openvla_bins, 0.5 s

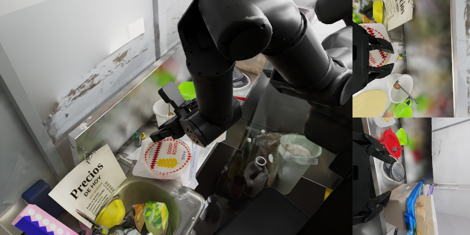R 420 -243 1173, -74 -25 63, 65 -50 57, 95. L -69 53 863, -57 23 79, 60 -54 59, 37. Camera 740, 0 -73 -68

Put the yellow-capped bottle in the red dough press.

128 128 128 128 128 128 255 118 131 138 128 128 128 102
